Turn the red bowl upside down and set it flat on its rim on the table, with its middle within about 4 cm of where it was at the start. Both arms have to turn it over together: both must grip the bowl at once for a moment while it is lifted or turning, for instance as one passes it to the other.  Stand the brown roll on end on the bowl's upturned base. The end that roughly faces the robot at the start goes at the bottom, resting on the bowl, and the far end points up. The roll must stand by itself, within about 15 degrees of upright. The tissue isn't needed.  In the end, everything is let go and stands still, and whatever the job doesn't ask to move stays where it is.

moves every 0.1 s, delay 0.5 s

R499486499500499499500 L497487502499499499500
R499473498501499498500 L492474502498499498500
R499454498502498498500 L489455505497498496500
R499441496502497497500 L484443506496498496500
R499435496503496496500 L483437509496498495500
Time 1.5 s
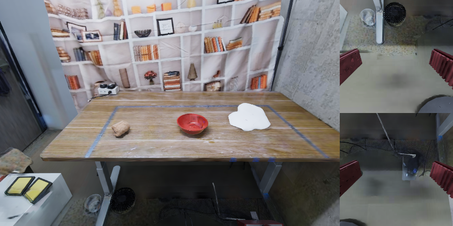C531 R598728356500582558600500500092e604660221 L403737335502583556600498500092e396659203 E500531

R499435496503496496500 L483438508496497495500
R499435497502497497500 L484437509496497495500
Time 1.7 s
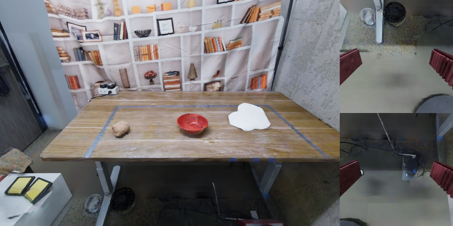C531 R597724356500581558600499501092e604660220 L403734335503584555600496501092e395659203 E500531

R499434497502497497500 L484437508496498495500
R498434497503496496500 L484436509496498495500
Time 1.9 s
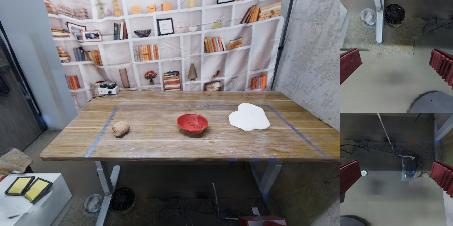C531 R597714355500581559600497503092e605660219 L401724337505585552600493502092e393659206 E500531

R498434497503497496500 L483436509496497495500
R499434497503497497500 L484436509497497495500
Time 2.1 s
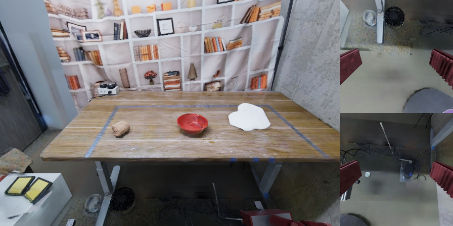C531 R596700354501580560600495506092e607660220 L398711338507587550599489505092e389659211 E500531

R499434498503496497500 L484436509497497496500
R498437499503496496500 L484436509496498496500
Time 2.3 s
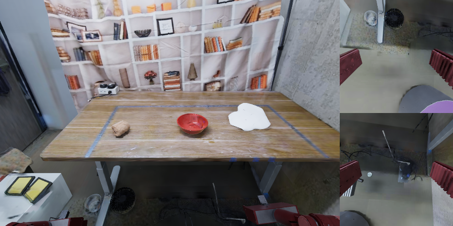C531 R596687353501579561599492509092e608660222 L395698340510588547599485507092e387659218 E500531

R497439501504495495500 L484436509496498495500
R495444506505493493500 L488439510496497495500
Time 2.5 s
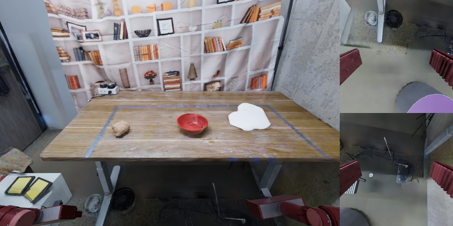C531 R595673352501578563599489511092e609659227 L392685342512589544598481510092e384658227 E500531

R494449510506492492500 L493442511496497495500
R492457514508489490492 L503448513496497494500
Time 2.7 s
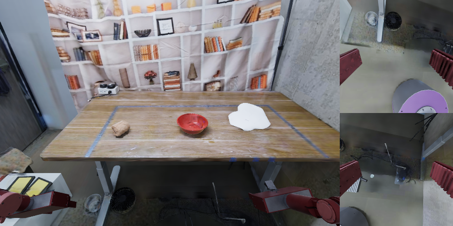C531 R595659351501577564598487514092e610658234 L389672343515590541597478513092e381656238 E500531

R491463517509487488492 L512454515495496493500
R490469521509486487491 L525463517494496492492e499470538
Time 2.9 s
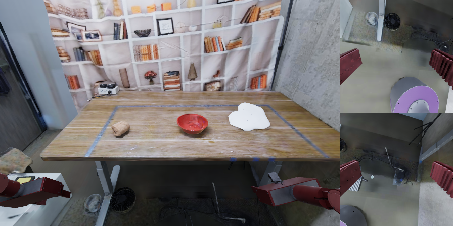C531 R594646351501575566597484517092e611656243 L386658345517591539596475516092e378652250 E500531

R489473525510485486493e520488514 L534469518493496491492e500472532
R488476526511484485491e521489510 L543478519493496491489
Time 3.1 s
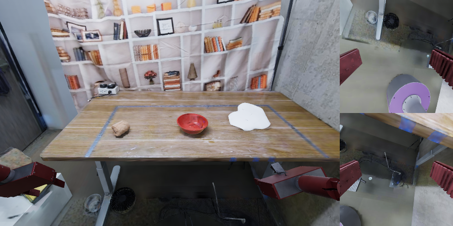C531 R593635352501573569595478522092e613654251 L384646347520591536594472519092e377646262 E500531

R489476525511483484493 L552482522493496491491
R488476525510483485491 L557485522492496490489
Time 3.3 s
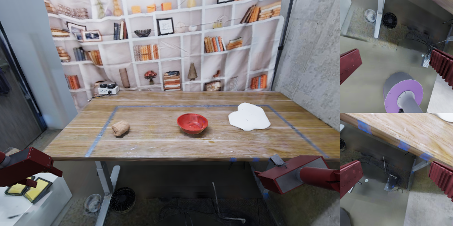C531 R591627355501569573591469529086e615651257 L385636350523591533592468524092e377640272 E500531

R488476526510484485492 L557486522492495490492e520480521
R488476526511484485491 L558486523492495490490e516480519
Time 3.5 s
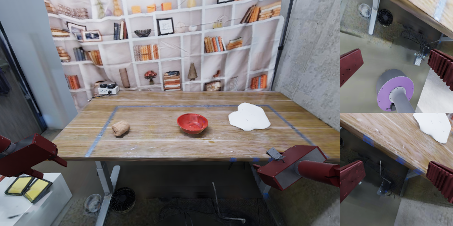C531 R589620359499563577583458536081e618649261 L392629354529591529588463528087e379634281 E500531

R488476526511484485493e506492508 L556487523492496490491
R488477526510484485491e503493510 L557486523492496489489
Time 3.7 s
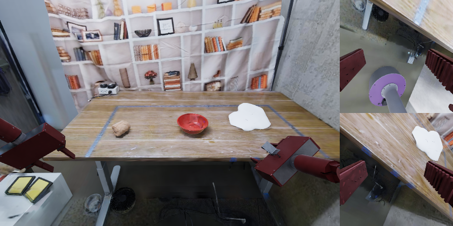C531 R586615365496557582572445542075e622646263 L402624358534591526584459534080e383629287 E500531

R487477525510483486493 L557486522492495490492
R487476525511483486491 L557486522492495490489
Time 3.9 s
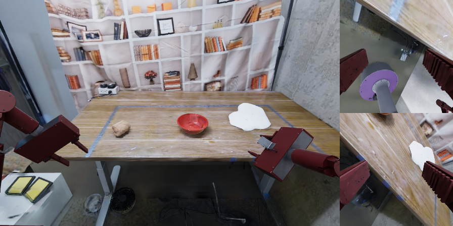C531 R583610370491552585560434546069e626644265 L414621363540589521580455540073e389625292 E500531

R488476526511484486493 L558486523492495490491e521478513
R487476526510484485491e495489518 L558486523492495489489e519477512
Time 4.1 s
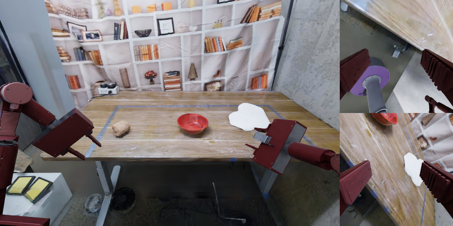C531 R580605376486546588545424547063e628642267 L426618368546587517574452546067e393621296 E500531

R488476525510484485492e490490520 L556487523492495489492
R488481519508487490494 L545490518493496492493
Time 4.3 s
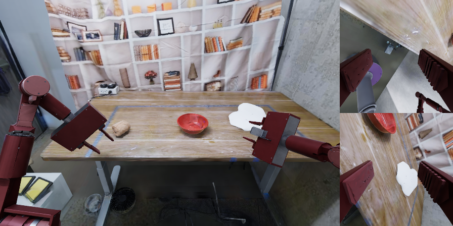C531 R577601381479541589530416546057e629640269 L439615373551585514569450552060e400617300 E500531

R493486515506491493500 L532492513495498494495
R497493508503495496500e492498507 L515496506498499497500
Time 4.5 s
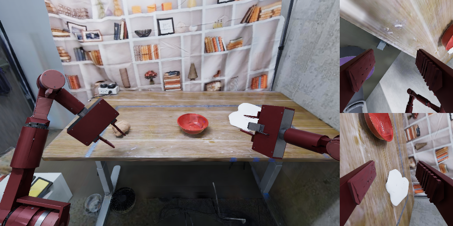C531 R574596386472537589515410542051e632637272 L451612378557581511563448558053e406612303 E500531

R500497503e490502503 L503499501
L498501500e494501500
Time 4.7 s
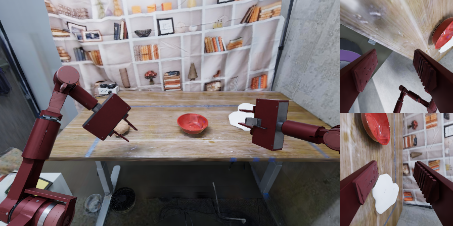C531 R571591392466534588498407536045e631634275 L464610383563577509556447564047e410607305 E500531

L498502501e493501500
L497502501
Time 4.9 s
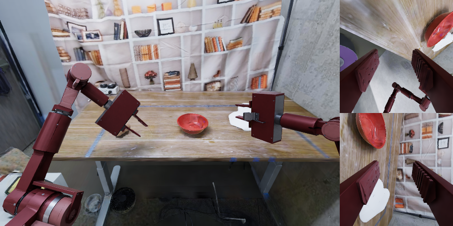C531 R569587395460531586489405530042e630632278 L473608387567574507552447568043e414603307 E500531

L497501500
hold
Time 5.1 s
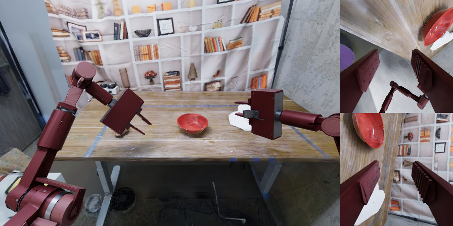C531 R569585397458530586486405527041e629632280 L475607388568573507550447569042e416601308 E500531

hold
B505500496
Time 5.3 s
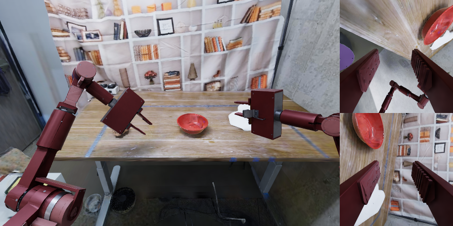C531 R569585397458530585487405527041e629632280 L476606387568573506550447568042e415601308 E500531

B509500492
B514500489
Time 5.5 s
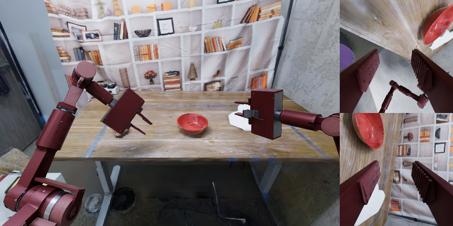C531 R569585397458530586486405527041e629632280 L476606387568573506550447568042e415601308 E500531

B518500487
B519500486
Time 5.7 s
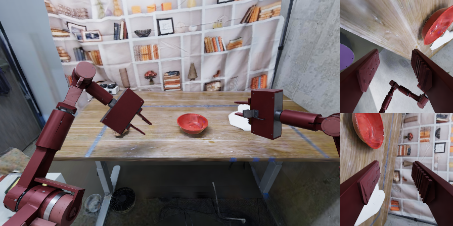C531 R569585397458530586486405527041e629632280 L476606387568573506550447568042e415601308 E500531

B519499486
B519499485
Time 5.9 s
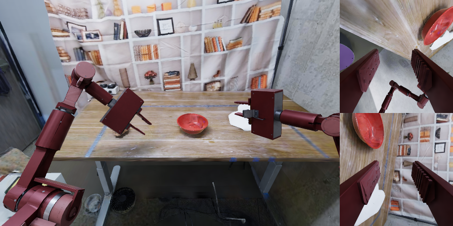C531 R569585397458530586487405527041e629632280 L476606387568573506550447568042e415601308 E500531

B519499486
B519499486
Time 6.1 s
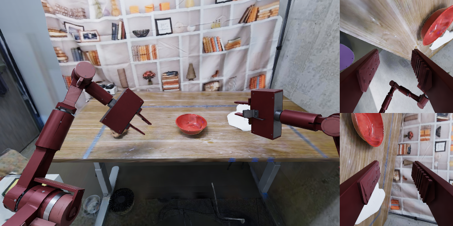C531 R570580397459530586487405527041e629627279 L477601388568573506551447568042e415596309 E500531

B520499485
B520499485
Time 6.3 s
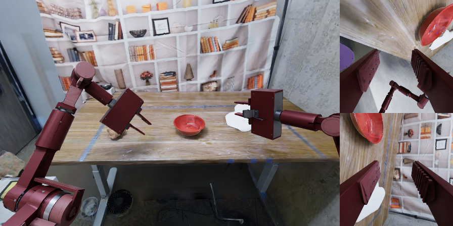C530 R573581394459530586487405527041e632628276 L480602385568573506551447568042e418597306 E500531

B520499485
B519499485
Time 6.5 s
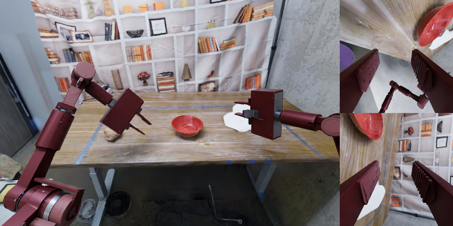C531 R568581397458530586487405527041e628627280 L475602388568573506550447568042e414597308 E500531

B519498486
B519498486
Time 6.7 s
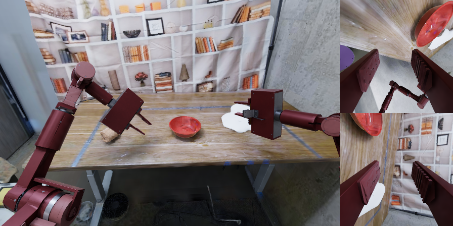C531 R571582399460530586487405528041e629628281 L477603391568573505551447568042e415598313 E500531

B519498486
B520499486
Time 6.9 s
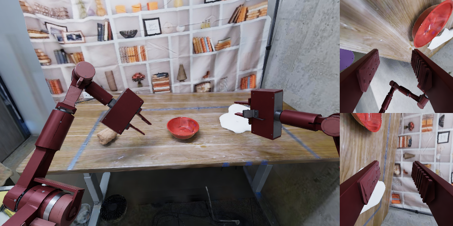C530 R569582398458530586487405527041e629628281 L476603389568573506550447568042e415598309 E500531

B520499485
B520499485
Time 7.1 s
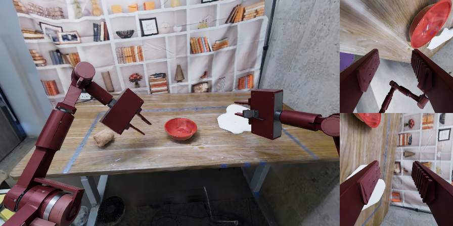C530 R569581393459530586487405527041e627628276 L476602385568573505551447568042e414597307 E500531

B519499485
B519498485
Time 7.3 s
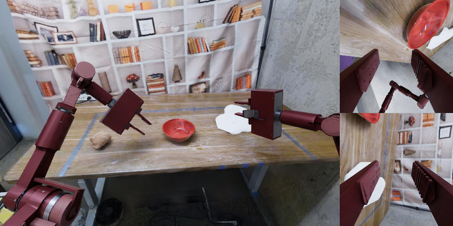C531 R570582398459530586487405527041e629629280 L477604389568573506550447568042e415599309 E500531

B519498486
B519498486
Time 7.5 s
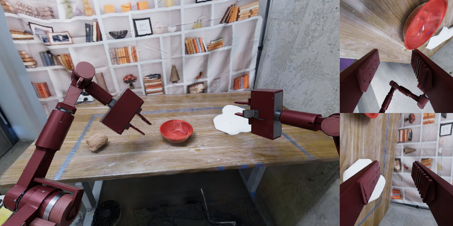C530 R569580397459530586487405527041e629627280 L476602388568573506550447568042e415596309 E500531

B515499490
B510499493
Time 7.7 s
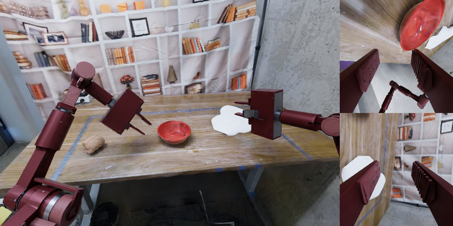C531 R569582400459530586487405527041e627628282 L475603391568573505551447568042e414598312 E500531

B505499496
hold
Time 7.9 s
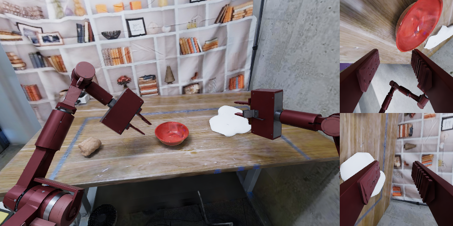C530 R569580398459530586487405527041e628627280 L476601389568573506551447568042e414596310 E500531

hold
hold
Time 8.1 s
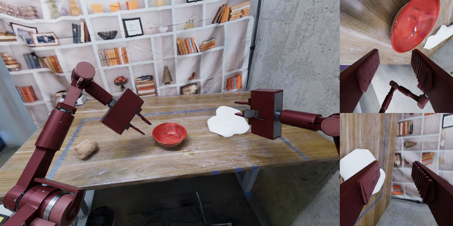C530 R568576399458530586486405527041e628622282 L475597390568573506550447569042e414592310 E500531

hold
L505513499
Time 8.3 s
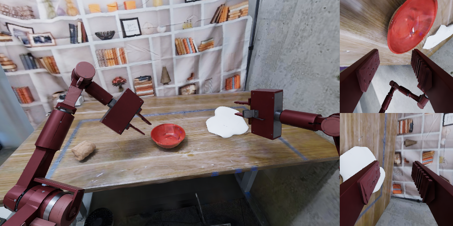C531 R572580397459530586487405527041e631627279 L479601388568573506551447568042e417596309 E500531

L510525499
L515534498
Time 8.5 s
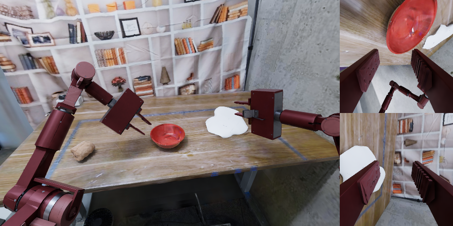C531 R572580397459530586487405527041e631627279 L478601388568573506551447568042e417596309 E500531

L519538498
L520534499e500514492
L519527501e498508495
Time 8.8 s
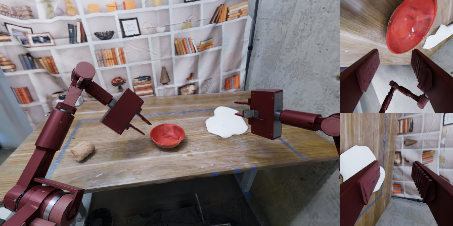C531 R572580397459530586487405527041e631627279 L479602388568573506550447568042e417597309 E500531

L513519501499500500493
L510514500499500500493
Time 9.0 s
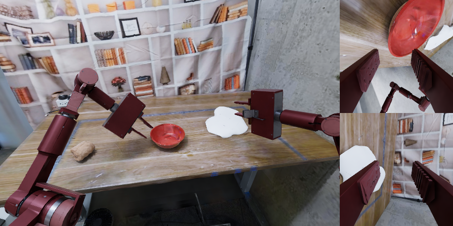C531 R572580397459530586487405527041e631627279 L481607388569572506550447568042e418600307 E500531

L505507500500500500487
L502502500500500500487
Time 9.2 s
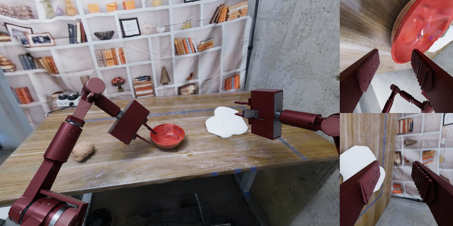C531 R572580397459530586487405527041e631627279 L485615388569573506550447568042e419604305 E500531

L500500500500500500487
L500500500500500500487
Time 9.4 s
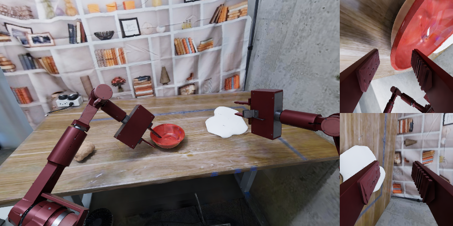C531 R572580397459530586487405527041e631627279 L489620388569572506550447568040e419605304 E500531

L500501500500500500488
L500500500500500500490
